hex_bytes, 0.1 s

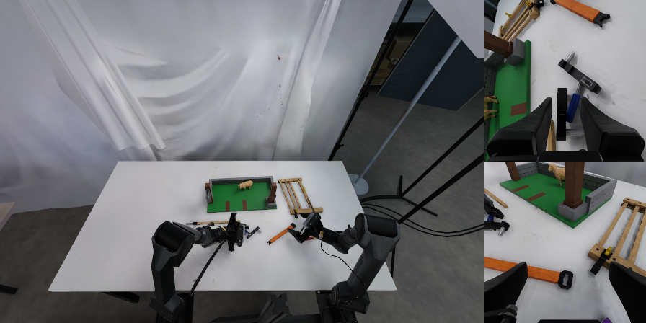R 254 921 428, -61 51 61, 70 -1 71, 100. L -3 933 400, 63 65 43, -7 60 -80, 35. Camera 967, 0 75 66, 100 1 0

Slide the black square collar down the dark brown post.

8008008008008008000007FE804803800800800A73
